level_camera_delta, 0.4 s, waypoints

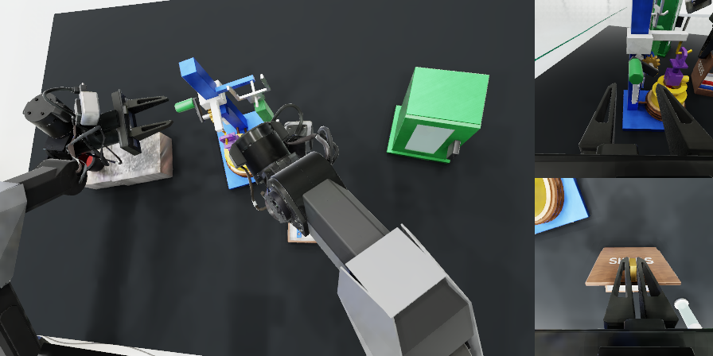R -74 604 98, 0 97 24, 100 0 -3, 7. L -319 545 232, 97 8 25, 25 0 -97, 39. Camera 703, -23 96 18, 97 23 0

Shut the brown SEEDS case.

R500499471521501499499 L500500500500500500501
